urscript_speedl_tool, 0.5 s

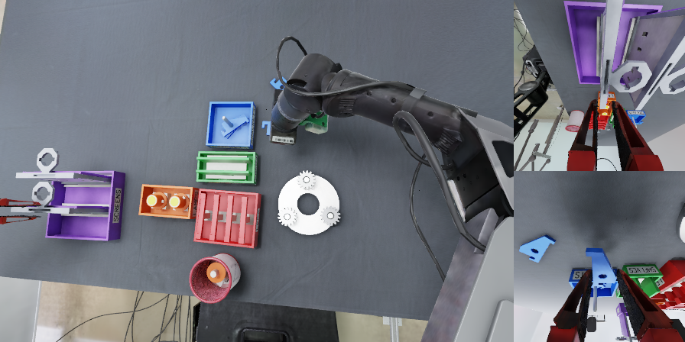R -79 612 181, -34 94 0, -8 -3 -100, 32. L -564 492 -3, 27 96 2, 1 -2 100, 18. Camera 676, -19 97 13, 98 19 0

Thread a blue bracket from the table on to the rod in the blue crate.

speedl(in_tool([-0.190, -0.005, -0.009, -0.16, 0.00, -0.46]), a=5) # right
rq_move(177) # right
speedl(in_tool([0.000, 0.000, 0.000, 0.00, 0.00, 0.00]), a=5) # left
rq_move(200) # left
